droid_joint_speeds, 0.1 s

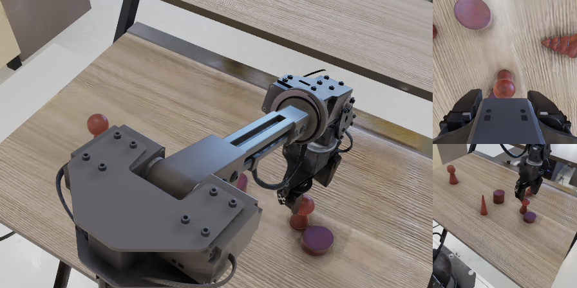R joints -6 12 14 2 65 -81, 323 -39 80, 0 0 -100, 96 -29 0, 50. Camera -27 -108 585, 55 31 -78, 49 -87 0

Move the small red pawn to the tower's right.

[-0.01, 0.14, 0.19, -0.02, -0.30, 0.01, 0.01]
